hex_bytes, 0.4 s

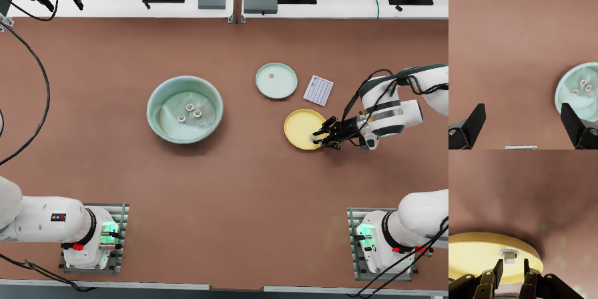R 364 1008 403, -66 75 4, -8 -2 -100, 34. L -480 621 671, 5 100 3, 100 -5 0, 89. Camera 1038, -1 94 33, 100 1 0

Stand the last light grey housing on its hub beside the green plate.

8087FF8088008008009D8800800800800800800000
